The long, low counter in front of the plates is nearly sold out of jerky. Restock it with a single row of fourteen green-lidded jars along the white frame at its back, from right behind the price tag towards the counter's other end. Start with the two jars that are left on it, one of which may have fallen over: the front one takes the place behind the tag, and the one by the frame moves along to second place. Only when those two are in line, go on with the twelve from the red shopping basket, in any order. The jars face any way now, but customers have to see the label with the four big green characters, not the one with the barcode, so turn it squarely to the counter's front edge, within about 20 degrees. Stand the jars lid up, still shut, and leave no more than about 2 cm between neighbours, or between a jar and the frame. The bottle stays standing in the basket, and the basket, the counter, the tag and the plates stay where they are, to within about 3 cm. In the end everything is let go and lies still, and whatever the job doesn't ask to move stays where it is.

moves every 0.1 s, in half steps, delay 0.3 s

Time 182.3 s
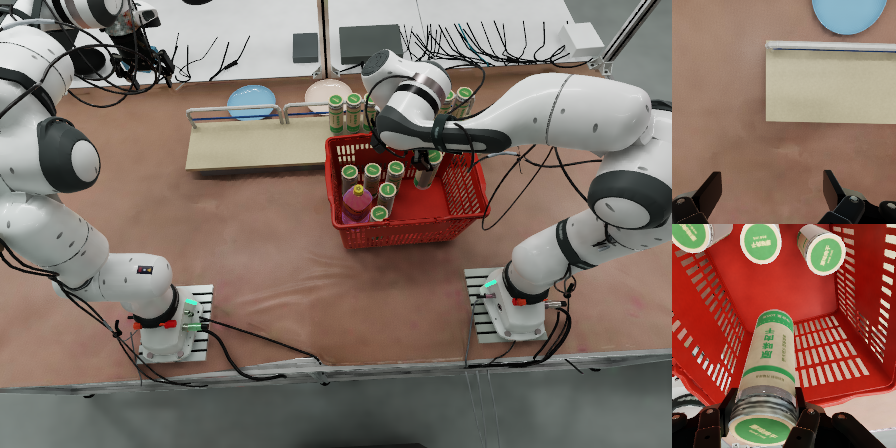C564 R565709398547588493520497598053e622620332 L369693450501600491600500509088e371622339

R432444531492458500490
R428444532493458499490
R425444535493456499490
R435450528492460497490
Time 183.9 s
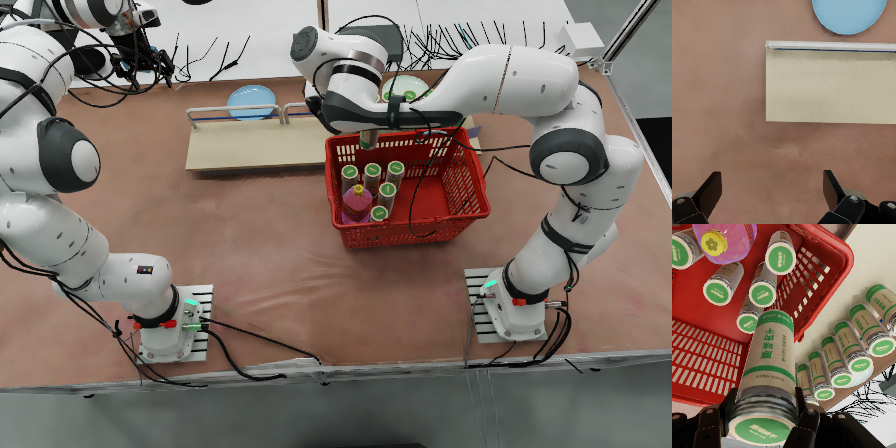C564 R523692425541587528444500583053e602630358 L369693450501600491600500509088e371622339

R421474539496456499490
R418478542496454499490
R426478536496460499490
R425482541494458500490
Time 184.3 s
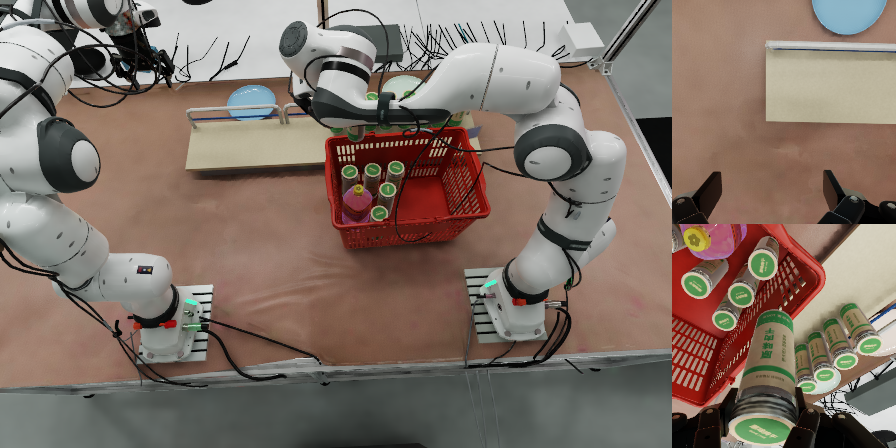C564 R514691432536587534431501572053e598634362 L369693450501600491600500509088e371622339

R421484545494454500490
R426484542496456499490
R423488545496456499490
R422492546497454497490
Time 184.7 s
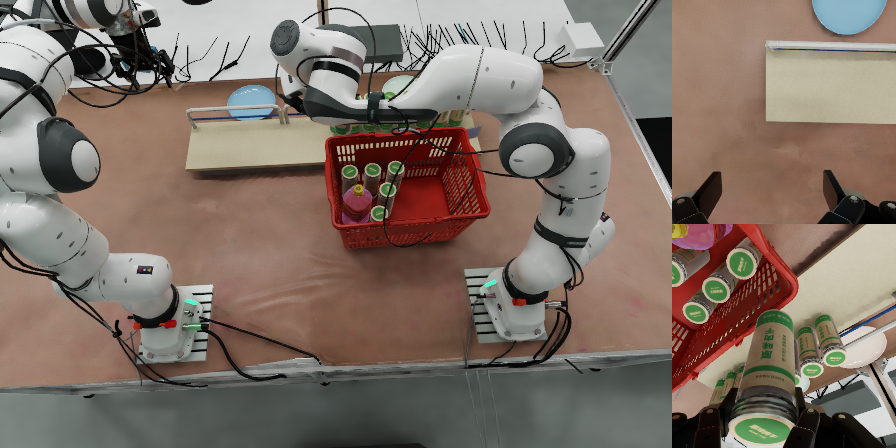C564 R504691439529587539419501558053e593639366 L369693450501600491600500509088e371622339

R428492541497458497490
R429498545497456497490
R430504549499454499490
R438502545499456499490
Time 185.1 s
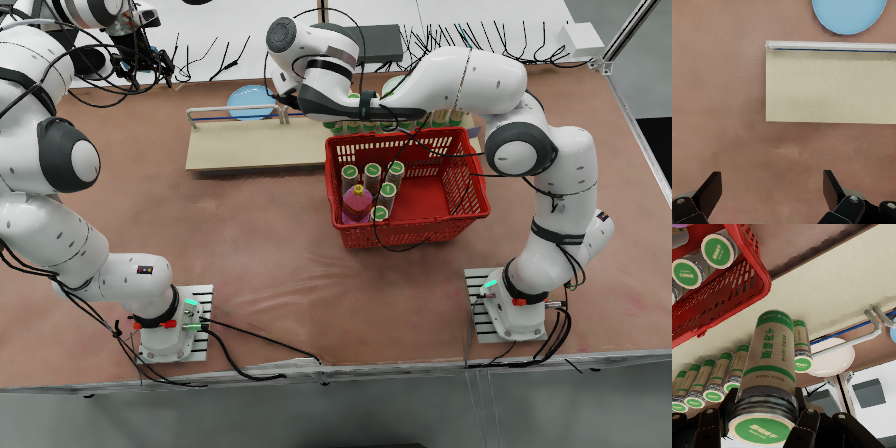C564 R496693447523587543410502544053e589643369 L369693450501600491600500509088e371622339

R440510548499456499490
R445516552499456499490
R447520555500456500490
R456530558501462499490
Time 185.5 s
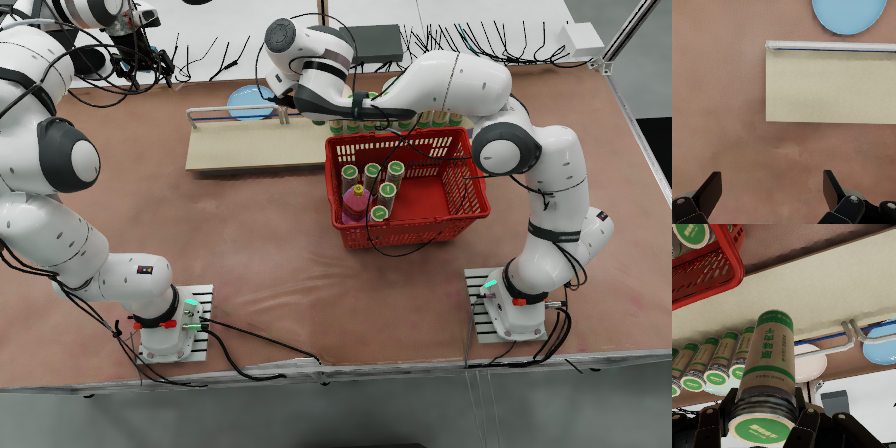C564 R486698455513588546403502524053e585650373 L369693450501600491600500509088e371622339

R462538558501468499490
R466542556501472499490
R469526542501476499490
R477530539501482499490
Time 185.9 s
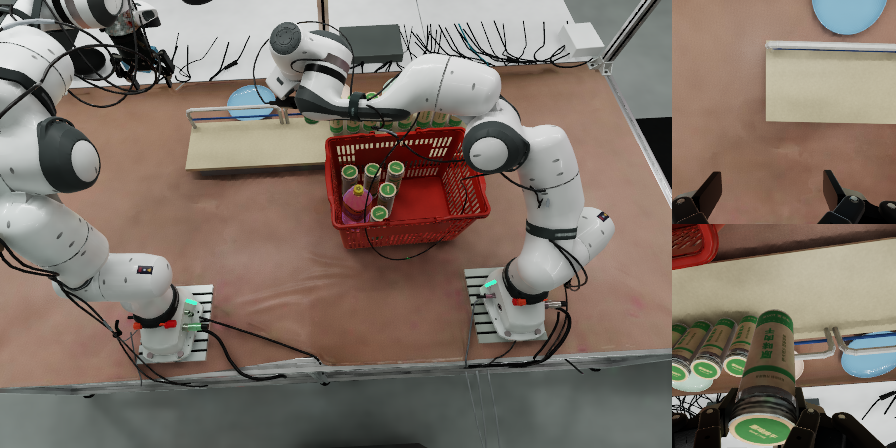C564 R480705463506588547400502509053e583655377 L369693450501600491600500509088e371622339

R484534538501486499490
R488542542503488497490
R490528535504490499490
R496534533504490499490
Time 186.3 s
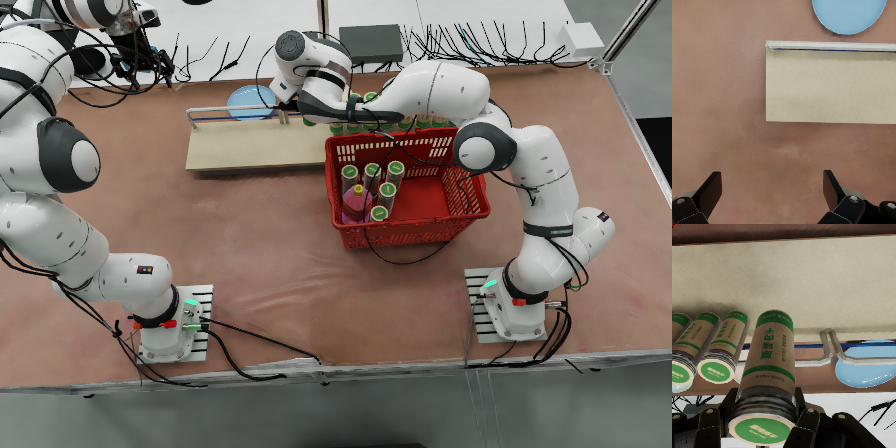C564 R477717471502589546400502501053e581663381 L369693450501600491600500509088e371622339

R500538531503490500490
R506540531503490500490
R508530525504492499490
R511526520503492497490
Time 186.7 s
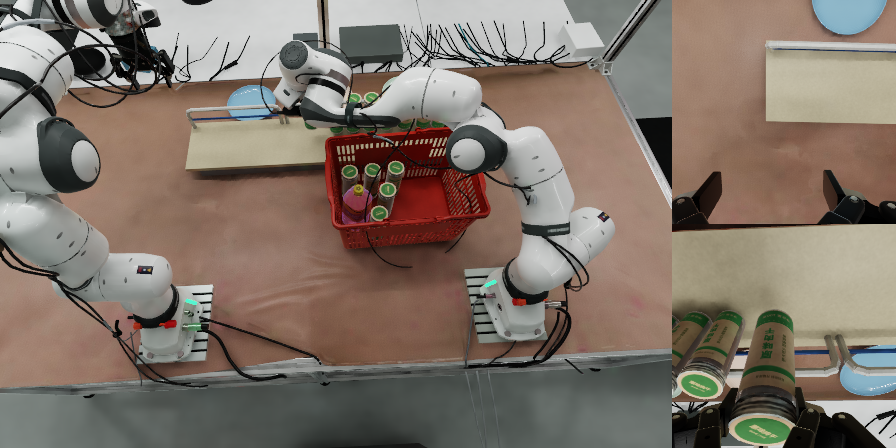C564 R477728476502589546400502500053e580668384 L369693450501600491600500509088e371622339

R510516513503492497490
R507508510504492499490
R504502507504492499490
R506498506504494499490
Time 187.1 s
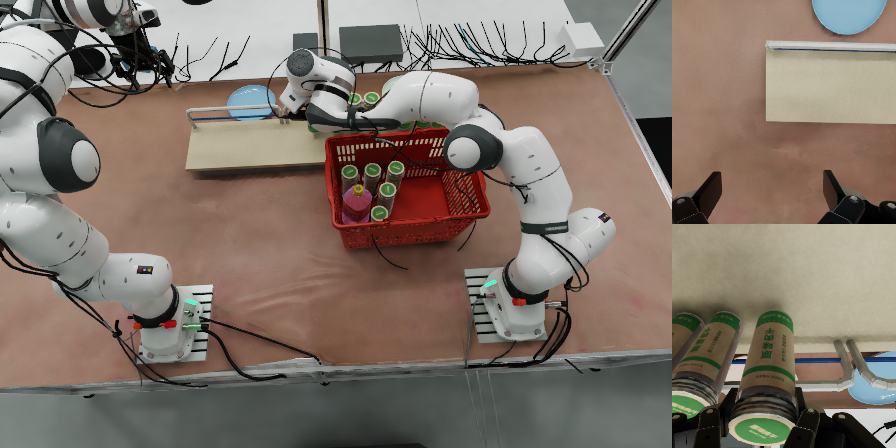C564 R480738481501589546400502500053e581671387 L369693450501600491600500509088e371622339

R501488501504494499490
R500486503504494499490
R499484501504496499490
R500488503504496499490
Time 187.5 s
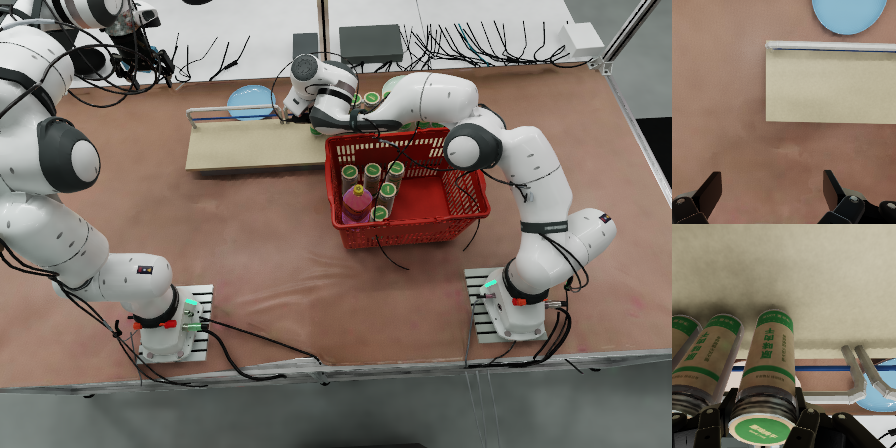C564 R481743483501589546400502498053e582672388 L369693450501600491600500509088e371622339

R500488503504496499490
R501494504504496499490
R504498504
R503498503
hold
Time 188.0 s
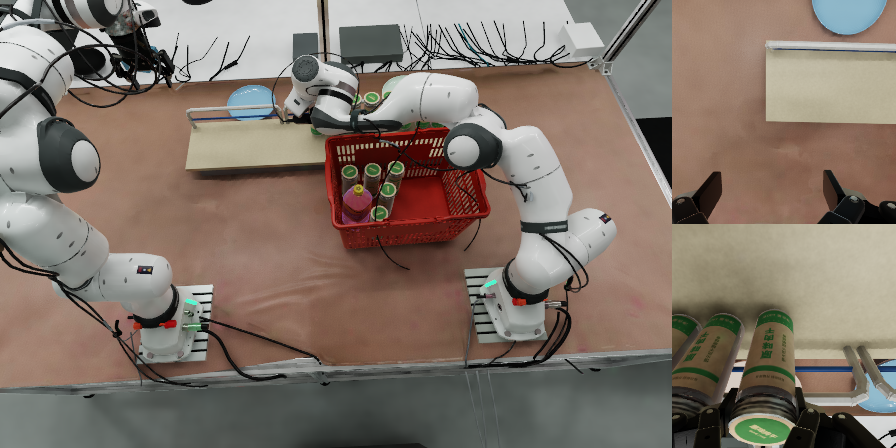C564 R481743483501589546400502498053e582673388 L369693450501600491600500509088e371622339

hold
hold
hold
R504498499
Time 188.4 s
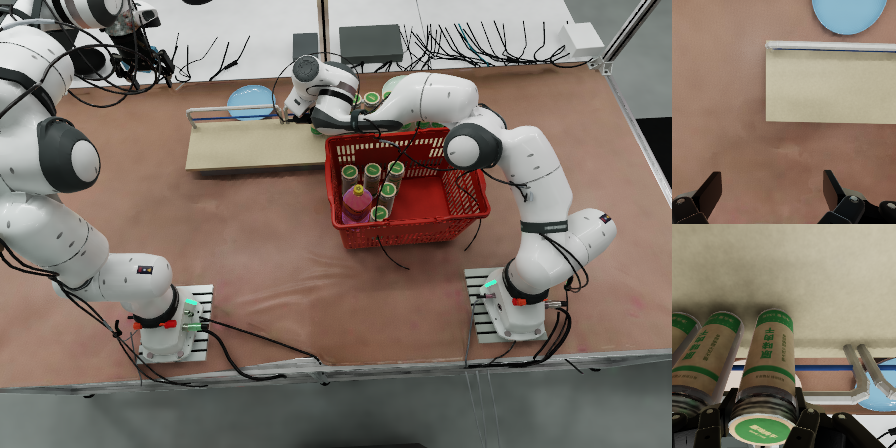C564 R481743484500588547400502498053e582673388 L369693450501600491600500509088e371622339

R504498499
R504498499
R504498496
R504498496
R504498496
R504498496
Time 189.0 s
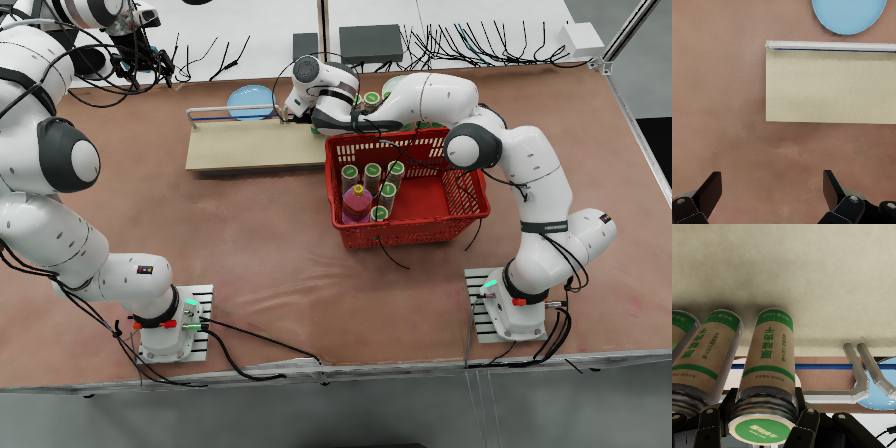C564 R481743484500588547400502497053e583672388 L369693450501600491600500509088e371622339

R504498496
R504498496
R506498497
R506498497
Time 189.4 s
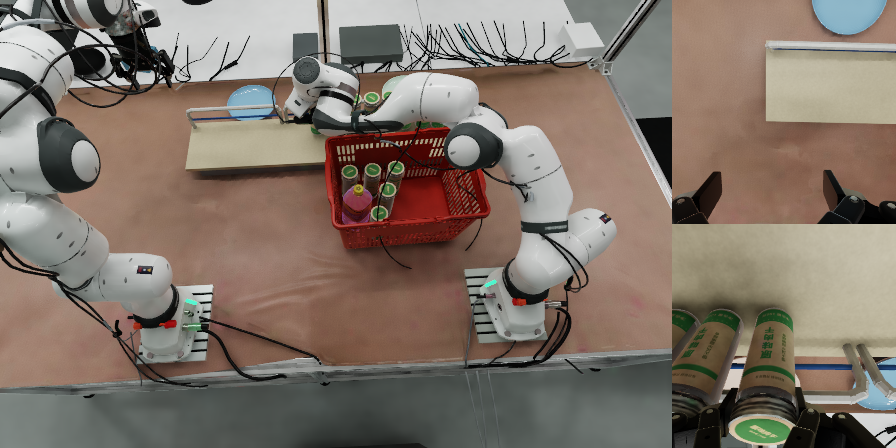C564 R481743484500588548400502496053e583672388 L369693450501600491600500509088e371622339

R504498499
R504498499
R503498497
hold
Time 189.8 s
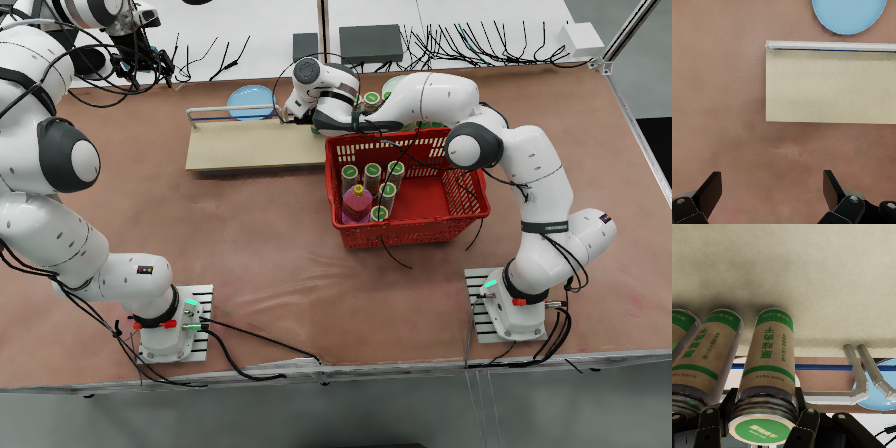C564 R481743484500588548400502496053e583672388 L369693450501600491600500509088e371622339

R503484497
R503470497
R501470499
R496470499501498501490
R490472499503498503490
R487474499
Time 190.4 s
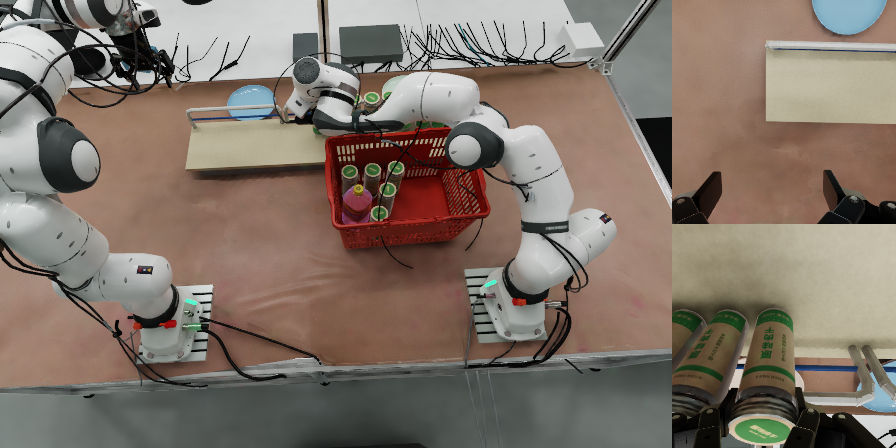C564 R483743484502588548400504497053e583671388 L369693450501600491600500509088e371622339

R486480500504498504490
R486486503504498504490
R486494503504498504490
R486500503504498504490
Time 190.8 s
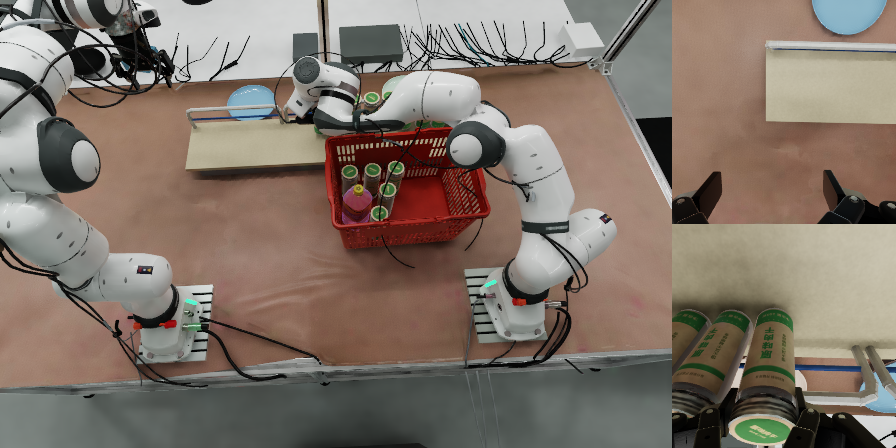C564 R484743484503588548400505497053e584670388 L369693450501600491600500509088e371622339

R484502504504500504490
R484498504504500504490
R484498504504500504490
R484498504504500504490
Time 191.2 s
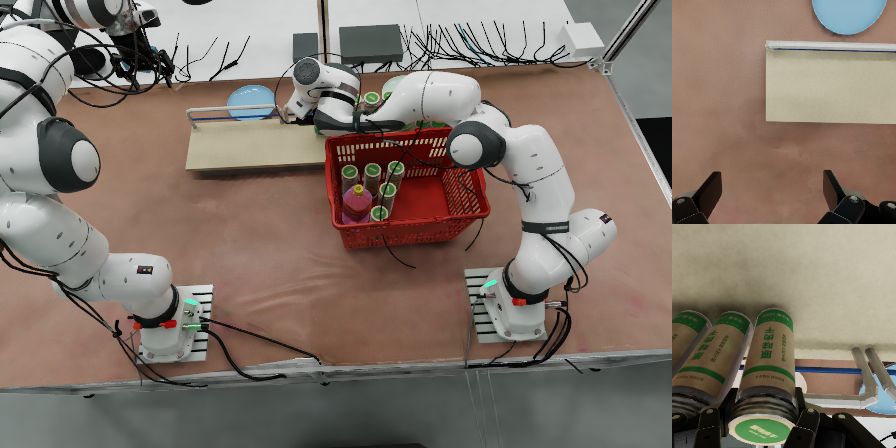C564 R484743483503588548400505496053e584670388 L369693450501600491600500509088e371622339

R484498504504500504490
R484498504504500504490
R484498504504500504490
R487498504
R492498503
R494498503
R496498504
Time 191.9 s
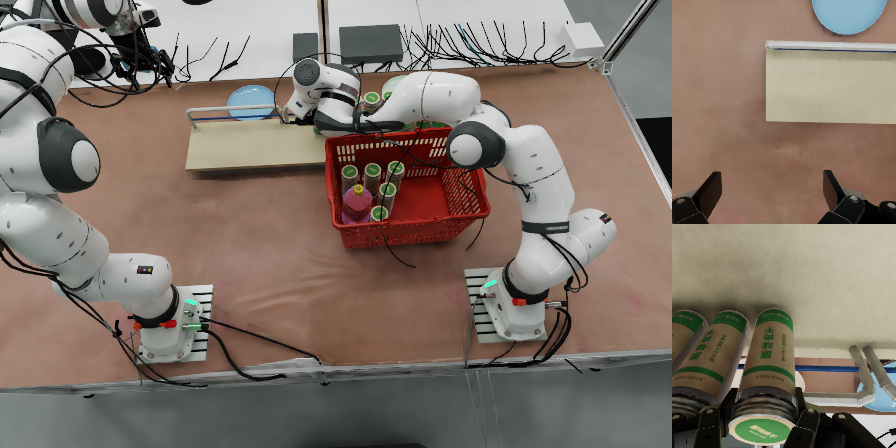C564 R483743483502587549400504497053e584670388 L369693450501600491600500509088e371622339

R497498506
R499498504
R497500503
R497500503
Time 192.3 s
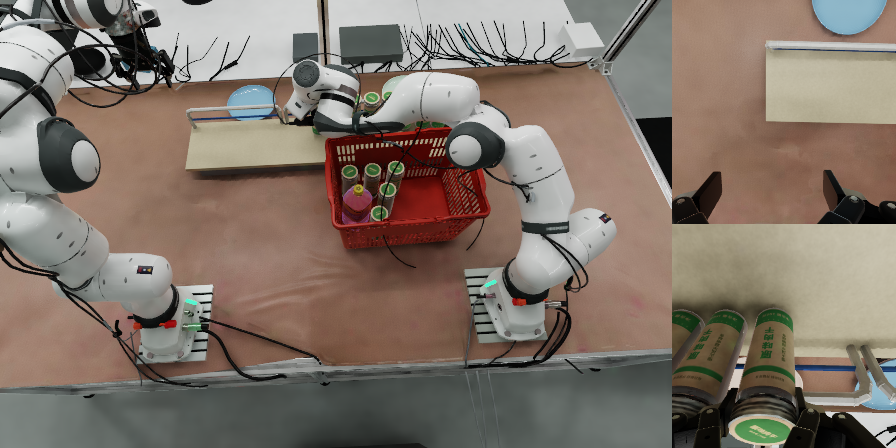C564 R482743483501587550400503497053e583670388 L369693450501600491600500509088e371622339

hold
hold
hold
hold
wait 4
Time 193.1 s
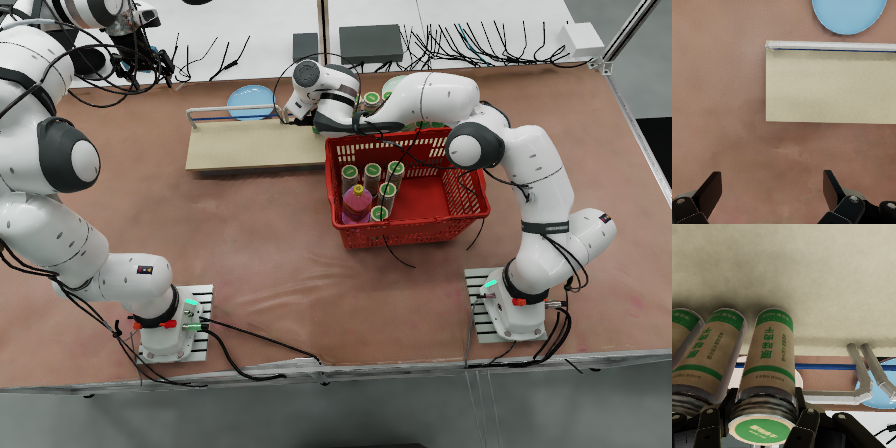C564 R482743484501587550400503497053e583670388 L369693450501600491600500509088e371622339

hold
hold
hold
hold
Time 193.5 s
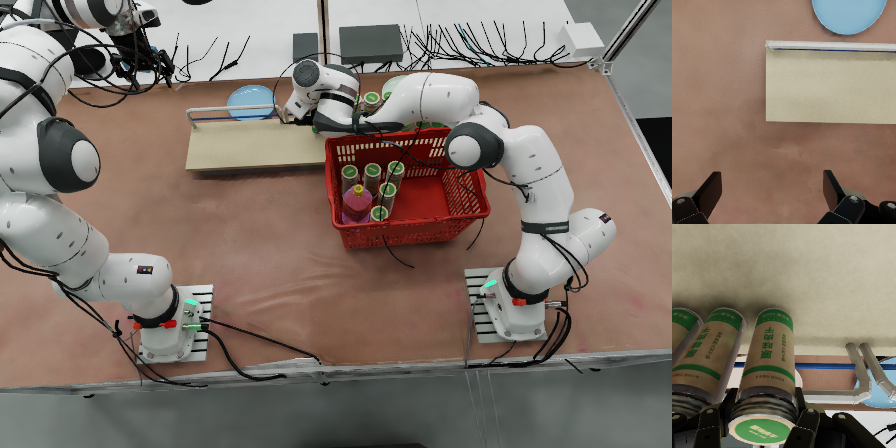C564 R482743484501587550400503497053e583671388 L369693450501600491600500509088e371622339

R501500499500500500514
R501500499500500500506
R501500499500500500506
hold
hold
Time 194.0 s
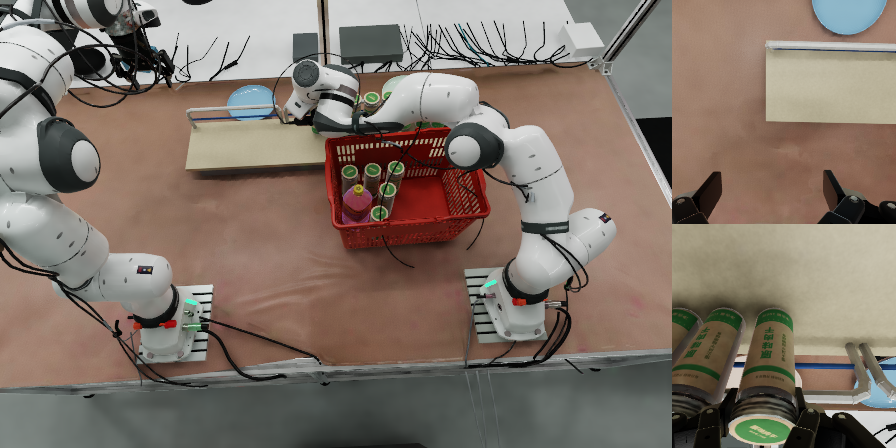C564 R482743484501587550400503497055e583671388 L369693450501600491600500509088e371622339

hold
hold
hold
hold
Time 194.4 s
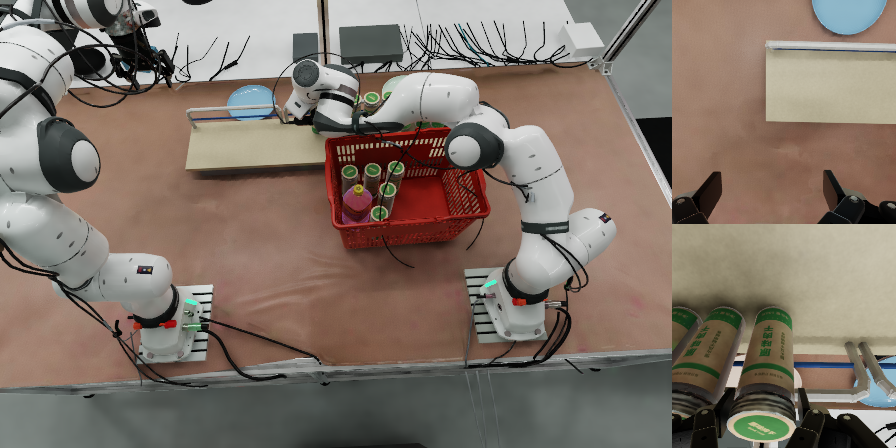C564 R482743484501587550400503497059e583671388 L369693450501600491600500509088e371622339

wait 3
R501478499499502501500
R501454499497504503500
R508424497494516508507
R516402496491526514507
R518404493490530516507
R526408486486536520500
R533414482483540523500
R540420478482546524500
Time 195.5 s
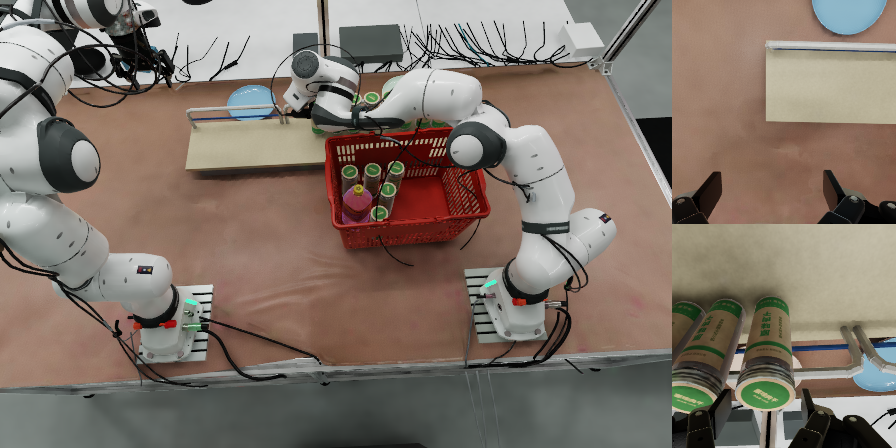C564 R482736485501586550400500502065e583669387 L369693450501600491600500509088e371622339

R548422478482548524500
R555426473482548524500
R558428471482548524500
R565434466480548523500
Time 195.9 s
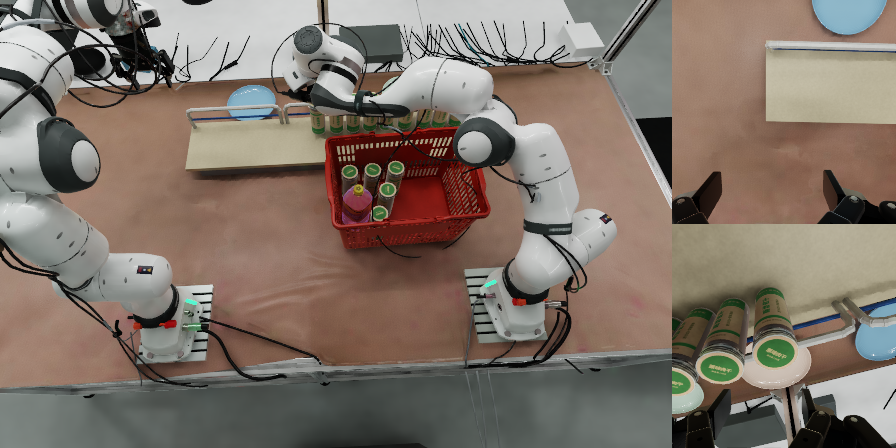C564 R486722484501589546404489524066e586663386 L369693450501600491600500509088e371622339

R572438462482550521500
R578444459482550521500
R581446457480552520500
R585450455482550518500
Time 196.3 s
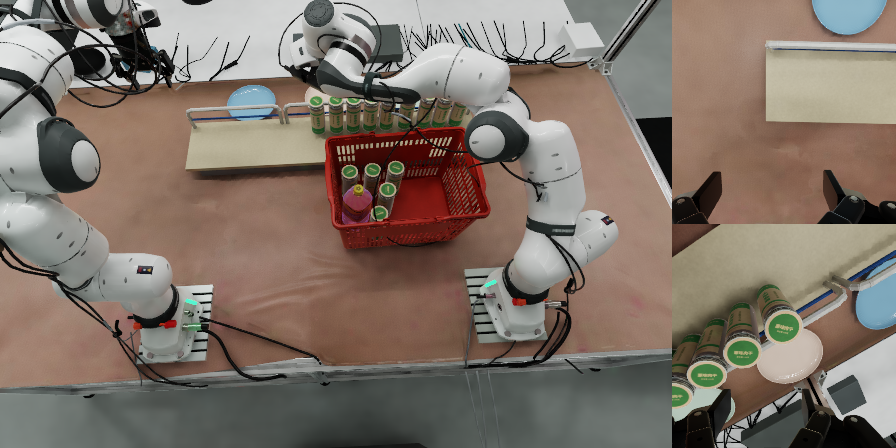C564 R494711483500592540415479548066e590657385 L369693450501600491600500509088e371622339

R586452454483550517500
R586456454483550517500
R589460451482552515500
R591462452482552515500
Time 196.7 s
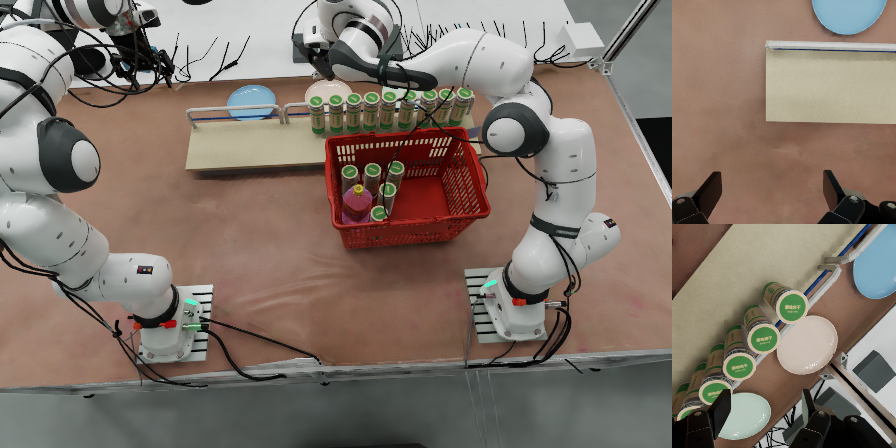C564 R502704481500594534430475567066e596650383 L369693450501600491600500509088e371622339

R591464452482554515500
R592466454483554514500
R592468454483554514500
R595470454483554514500
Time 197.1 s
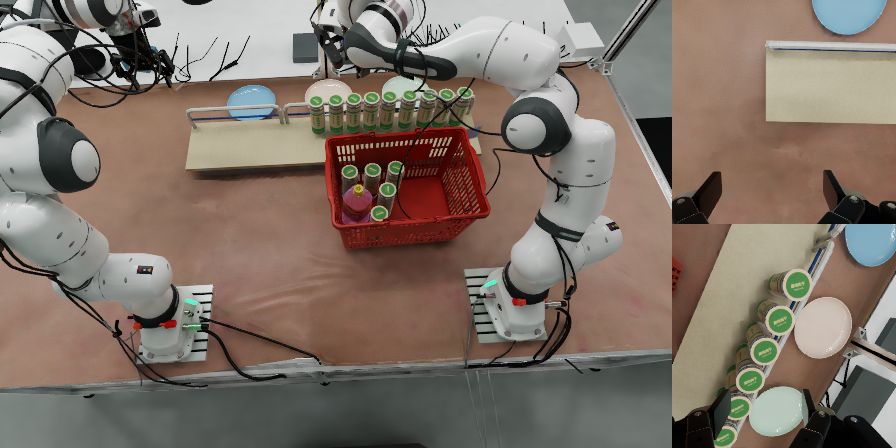C564 R515697477500596528455475586066e604641379 L369693450501600491600500509088e371622339

R596472455484554513500
R599474455484554513500
R598478457484554510500
R599482455484556510500
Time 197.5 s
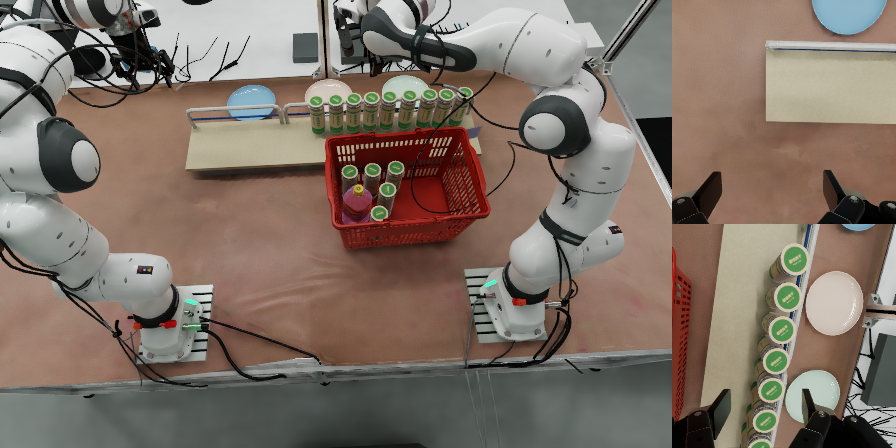C564 R527693473500598521481479596066e611635374 L369693450501600491600500509088e371622339

R596484455484556510500
R595488457486556511500
R595490457486556511500
R594498455486556508500
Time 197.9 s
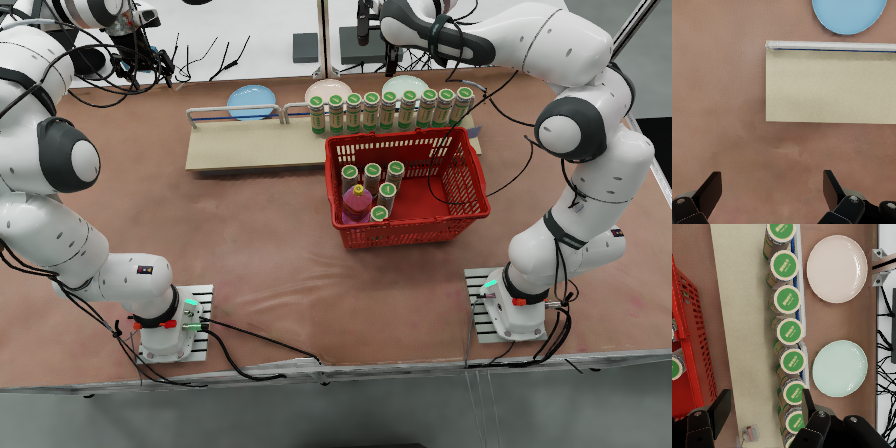C564 R540690469501599515508485599066e616630368 L369693450501600491600500509088e371622339

R594502455486556508500
R585512458486554508500
R574518461489548508500
R562518464489542508500
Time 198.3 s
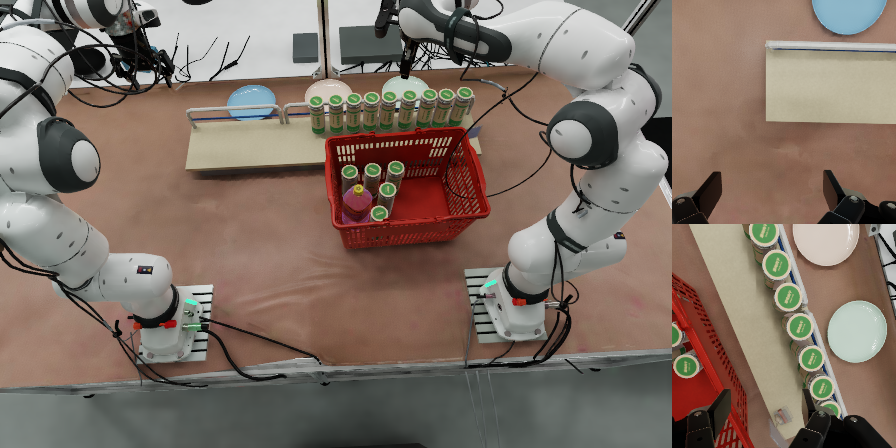C564 R553691466502600509535491593066e620626363 L369693450501600491600500509088e371622339

R538510470494528508500
R524508476497520508500
R513508482499516510500
R511510483499514510500
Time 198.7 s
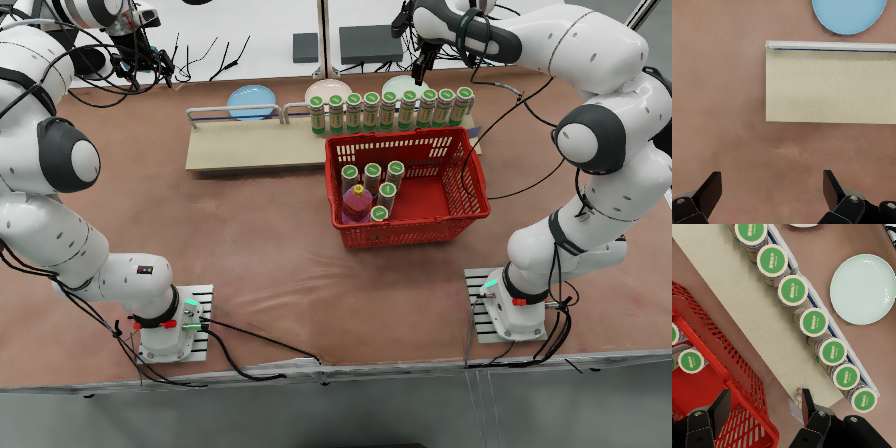C564 R564695462503600503555496584066e622624358 L369693450501600491600500509088e371622339

R511510486499512510500
R511506489499512510500
R510504490499512510500
R507500490499512510500
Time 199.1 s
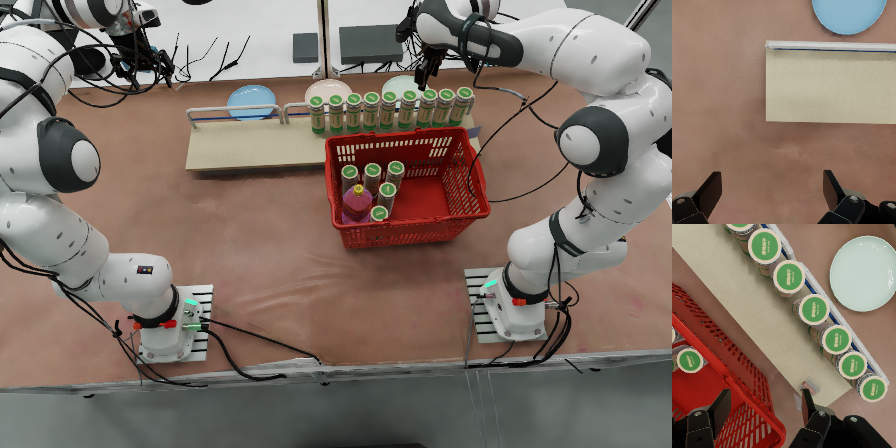C564 R566698461503600501560497580066e623624356 L369693450501600491600500509088e371622339

R507500490499510510500
R504496490500508511500
R503492492501508510500
R501486493501506510500
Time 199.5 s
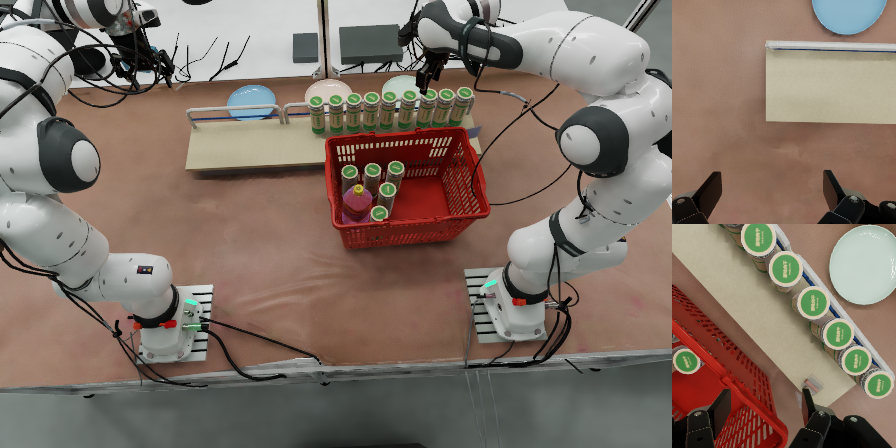C564 R568702460503600500563498578066e623624356 L369693450501600491600500509088e371622339

R500484492501506510500
R499482493501506510500
R499482493501506510500
R501484493501504507500
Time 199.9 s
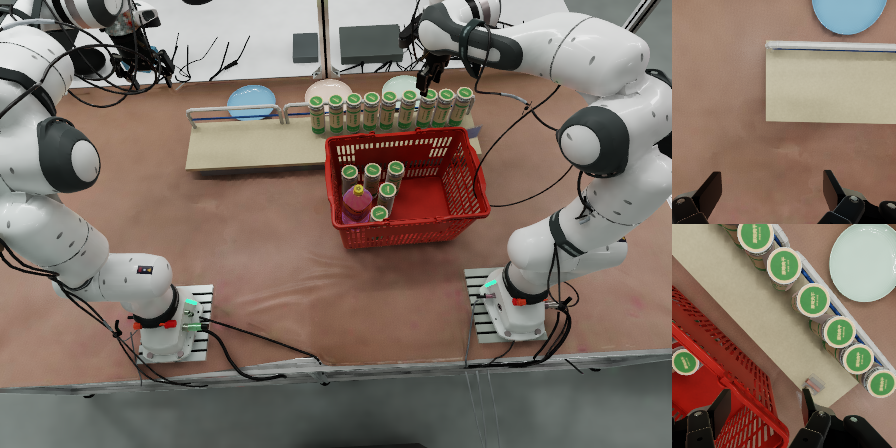C564 R569703460503600500564498577066e623623356 L369693450501600491600500509088e371622339

R503490494
R499496496
hold
R497504500
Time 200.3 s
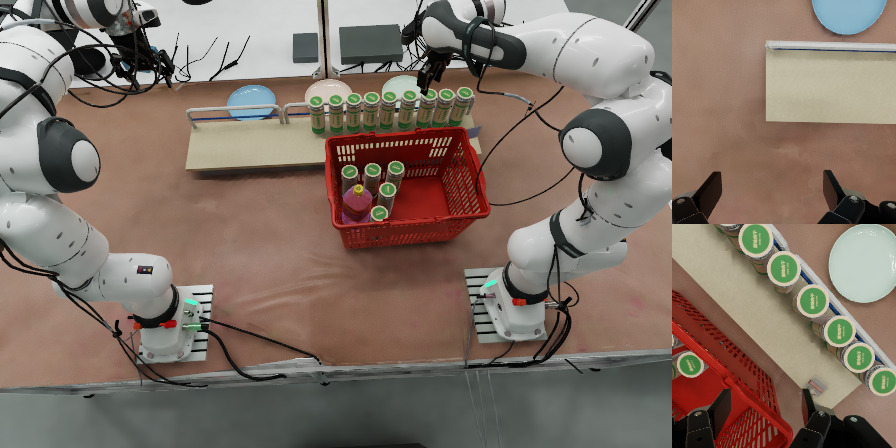C564 R569701459500600500566500575066e624623354 L369693450501600491600500509088e371622339

R497504503
R497502503
R497502503
R497500503
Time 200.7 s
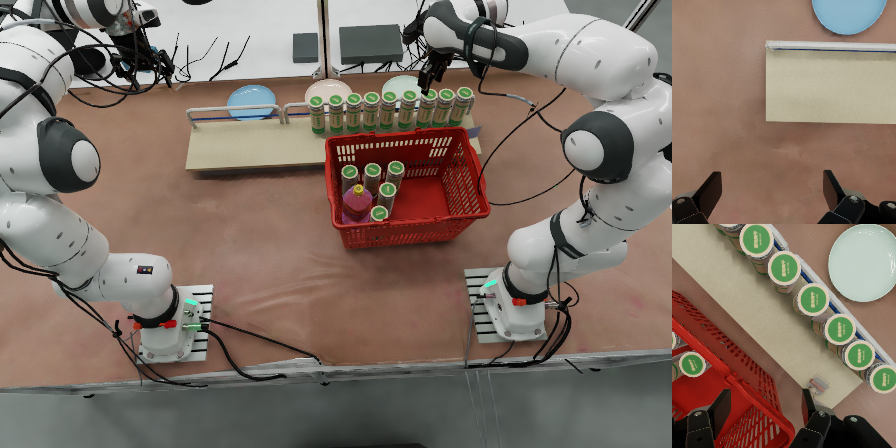C564 R569701458499600501566500575066e624622352 L369693450501600491600500509088e371622339

R497500503
R497500503
R497500503
R499512504
R499524504
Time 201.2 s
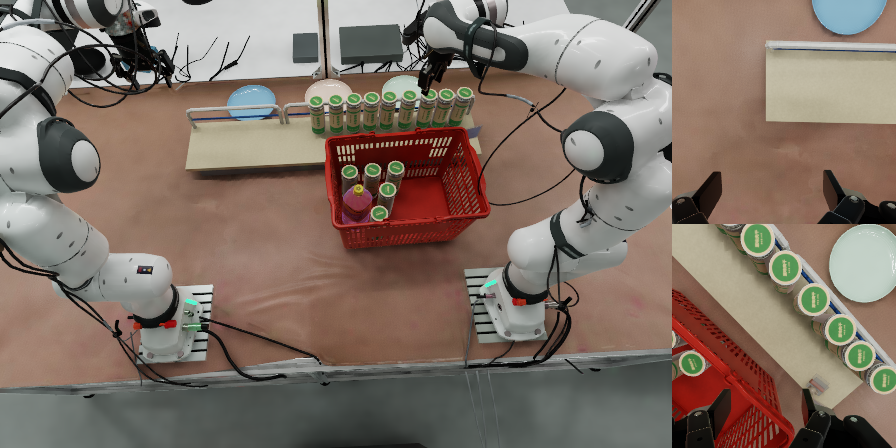C564 R569701458499600501566500575066e624622352 L369693450501600491600500509088e371622339

R499524504 L527500487500502500483
R500520503 L555498476501502499483
R500514503 L579498464501502499483
R500508503 L575496462
R500504503 L581496459503502497500
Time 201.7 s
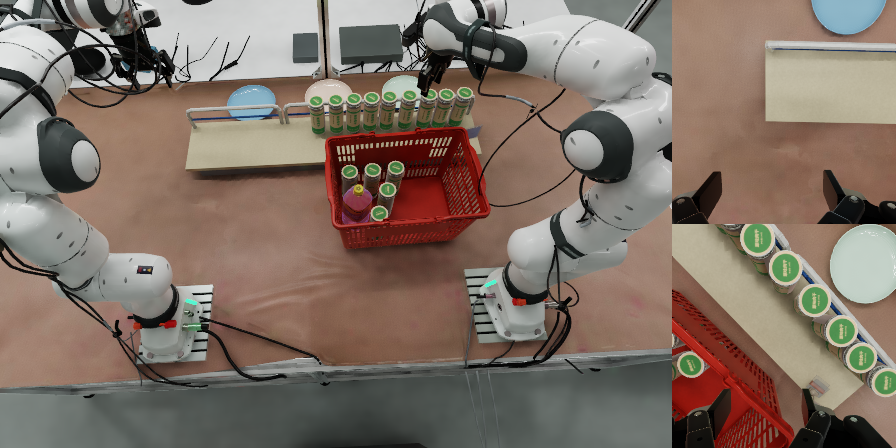C564 R569703459499600501565500576066e624622353 L370693450501600491600500508081e371622339

L582498458504504496500
L591500458506506494500
L575504465506504494500
L578504465507504493500
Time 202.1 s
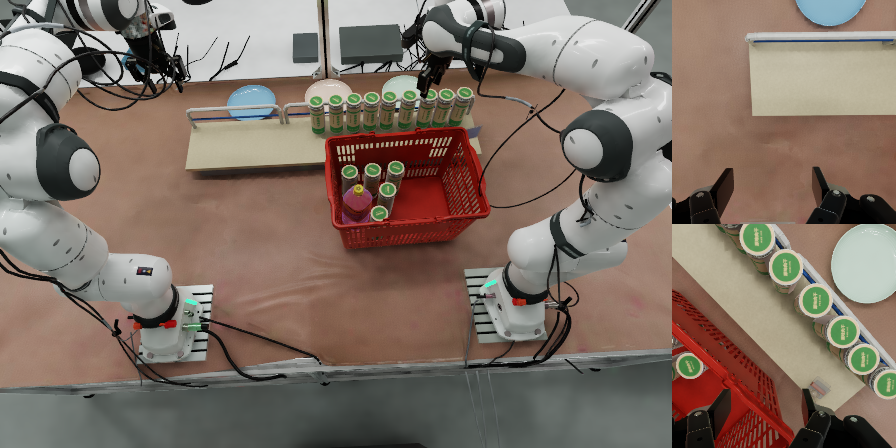C564 R569704459499600500565500576066e624623353 L381692446500600490600500505072e373621335

L581504465507506493500
L592504462506508492500
L575504468504506493500
L578504468507506493500
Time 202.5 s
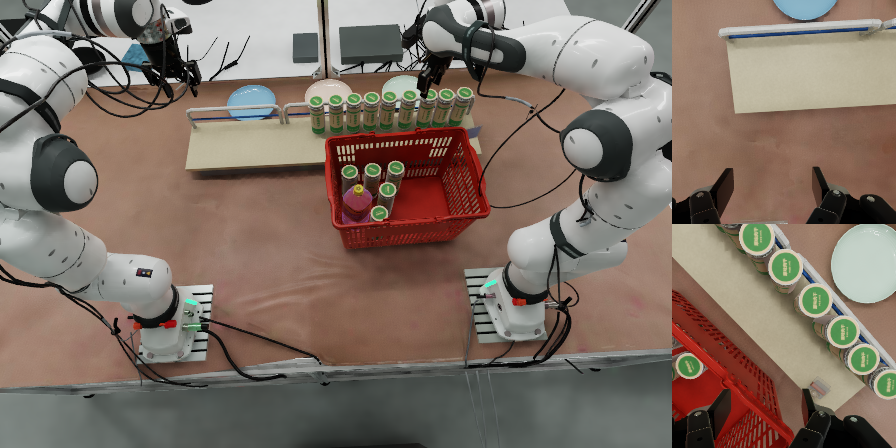C564 R569704459499600500565500576066e624623353 L392692442502600492600498500072e374620331

L581504471507508493500
L592504468509508492500
L574504472507506493500
L576504472507506493500
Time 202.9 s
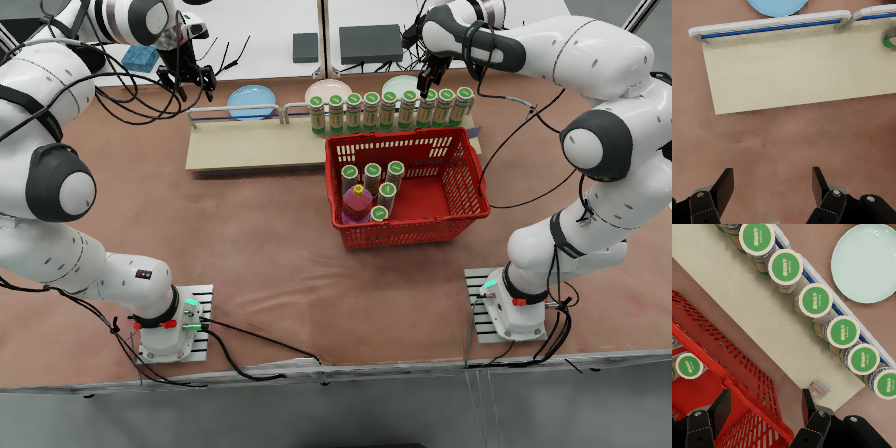C564 R569704459499600500565500576066e624623353 L404692439503600494600496494072e376620327

L579506472507506493500
L591506469506508492500
L578506473504506493500
L581506474506506494500
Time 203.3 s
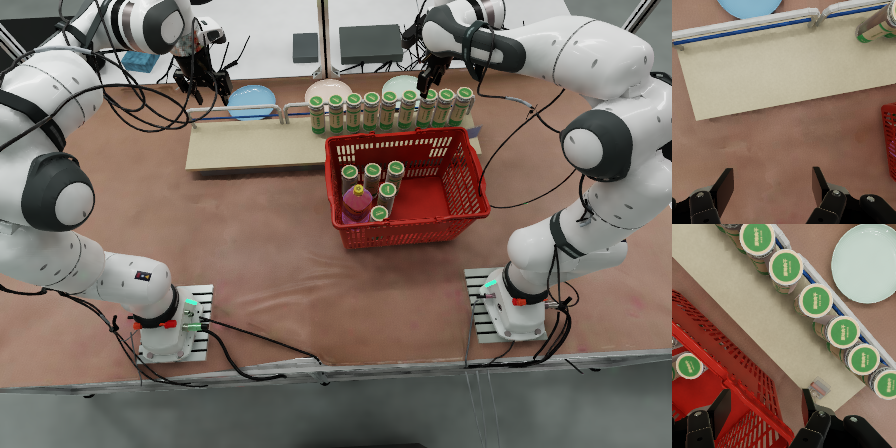C564 R569704459499600500565500576066e624623353 L415693436505600497599494488072e377619325

L582506475507508493500
L592506474509508492500
L575506476506506492500
L575506476504506493500
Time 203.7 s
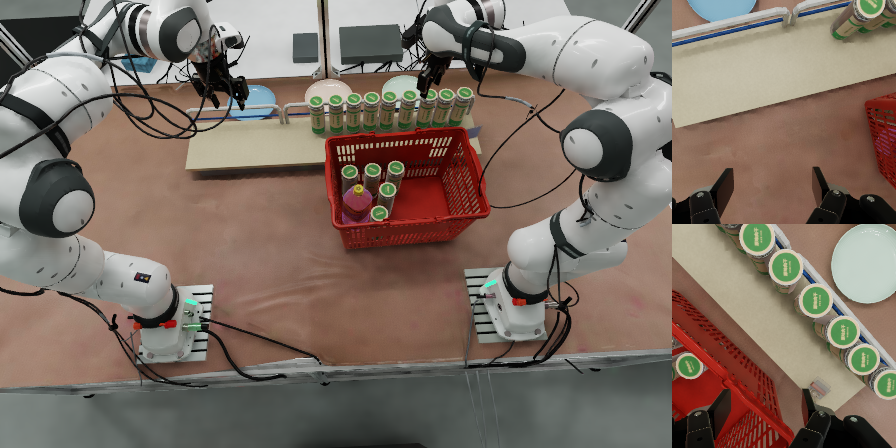C564 R569704459499600500565500576066e624623353 L427694433507600499598493482072e378619324

L579508478504508493500
L592510479507508493500
L576510483504506493500
L582514483504506493500
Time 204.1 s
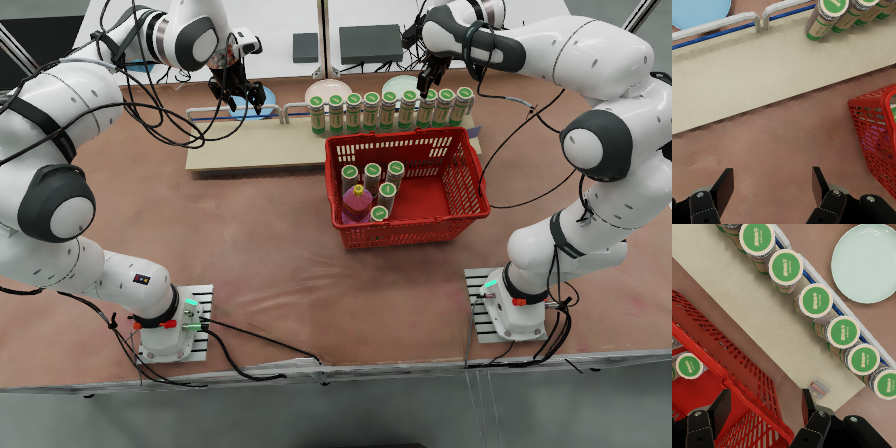C564 R569704459499600500565500576066e624623353 L438695430509600502597492476072e379619323

L585516489504508493500
L598520491504508493500
L583520493503506494500
L586520493503506494500
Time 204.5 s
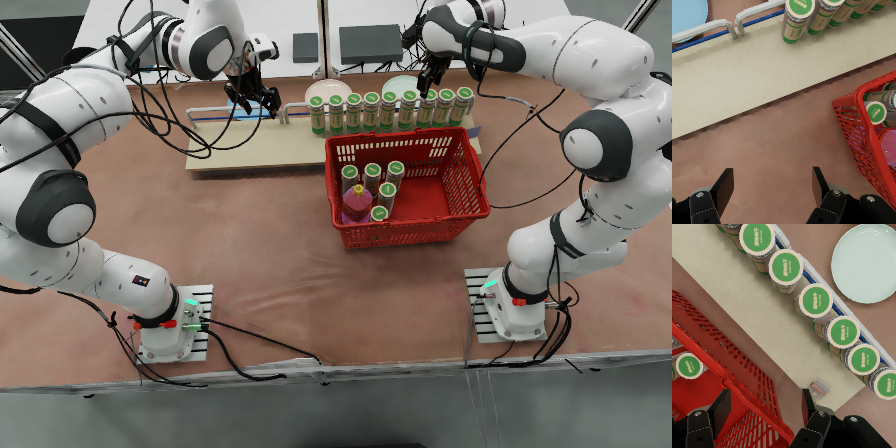C564 R569704459499600500565500576066e624623353 L449695427511599505595491470072e380619322

L591520498504508496500
L599518498506510494500
L586514502504508496500
L586516505506508497500
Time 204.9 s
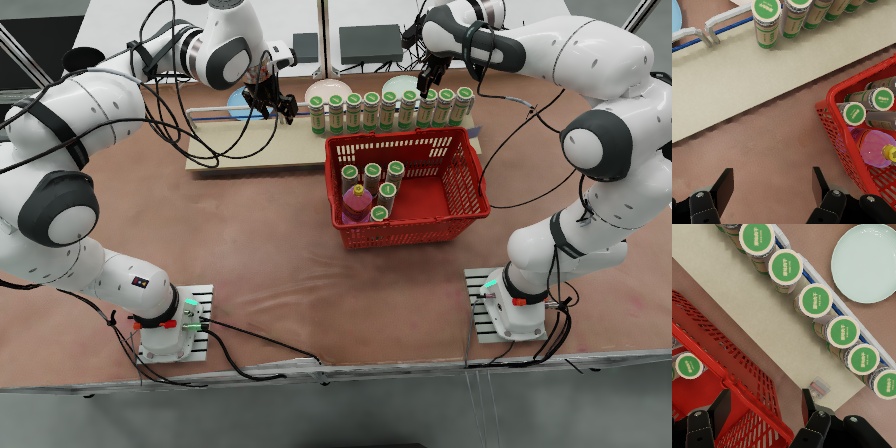C564 R569704459499600500565500576066e624623353 L461697424514599507593490464072e382620324

L589518510507508499500
L599520509508510500500
L585518509506508500500
L589520507507508499500
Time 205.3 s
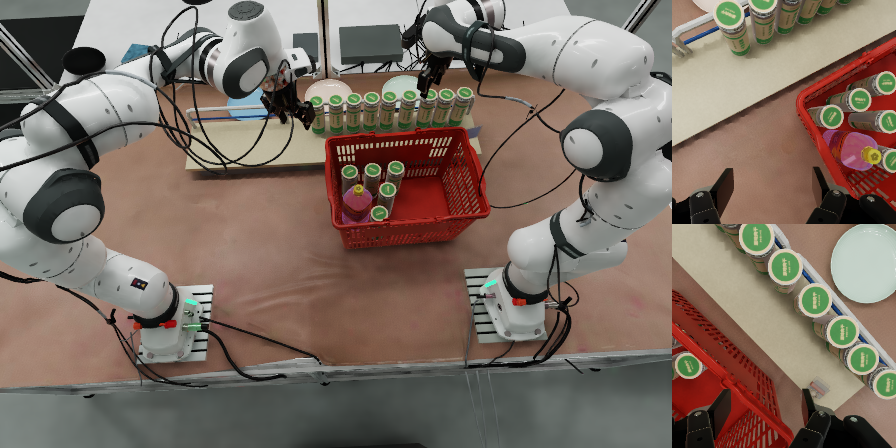C564 R569704459499600501565500576066e624623353 L473700422517598508590488458072e384621327

L590522512507508499500
L599524512508510497500
L582520512506508497500
L586524510506508497500
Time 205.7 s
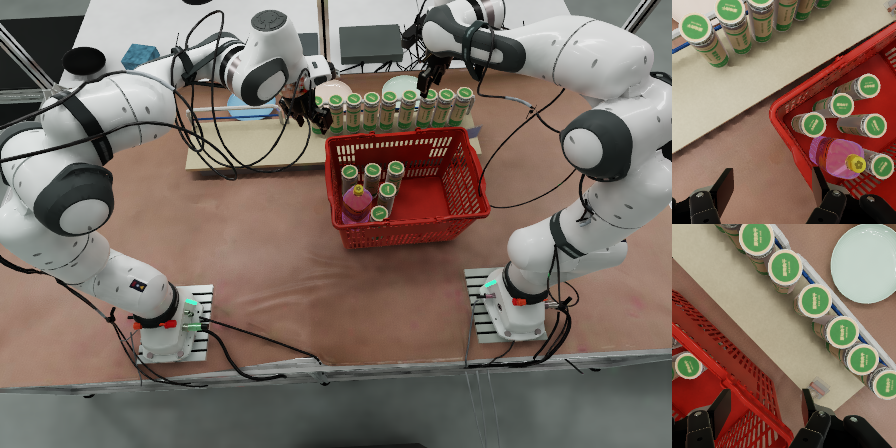C564 R569704459499600501565500576066e624623354 L483702421518598510588489453072e387622331

L589526513507508499500
L599530512508510497500
L586524510506506497500
L589530510506506497500
